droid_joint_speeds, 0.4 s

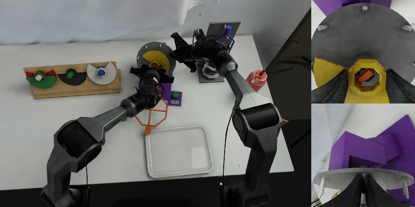R joints 16 121 -102 34 42 39, 525 -85 184, 49 52 -70, -49 -50 -71, 5. L joints -44 121 -86 77 31 93, 481 -6 161, 85 -10 -51, 21 96 16, 42. Camera -5 -8 871, 42 0 -91, -2 -100 -1

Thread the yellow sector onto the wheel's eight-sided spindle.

[0.00, 0.00, 0.00, 0.00, 0.00, 0.00, 1.00, 0.03, 0.07, -0.07, -0.01, -0.02, 0.02, 0.70]
